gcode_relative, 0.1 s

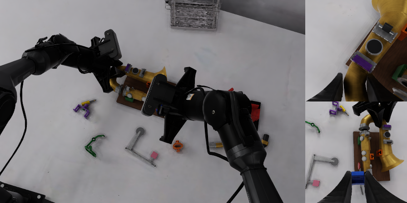R 329 18 214, 16 54 -82, 98 0 18, 13. L 442 184 62, 36 -49 -79, -82 -57 -1, 28. Camera 91 -45 899, 32 12 -94, 34 -94 0

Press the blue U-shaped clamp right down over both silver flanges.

T1 G91 G1 X5.0 Y11.5 Z-8.8 A1.9 B1.3 C0.5 S0.0
T2 G91 G1 X0.0 Y0.0 Z0.0 A0.0 B0.0 C0.0 S0.0
